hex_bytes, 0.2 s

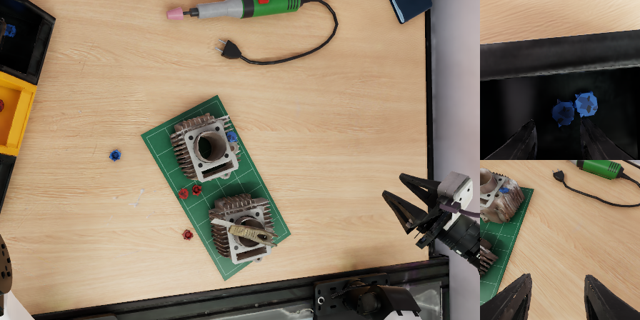R 460 494 -43, -49 64 59, 76 -1 65, 41. L -191 682 216, 13 93 35, 95 -1 -32, 32. Camera 714, 33 94 1, 94 -33 0

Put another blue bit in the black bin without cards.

8008008008008008008BF89582263F7F57EC7FCA85
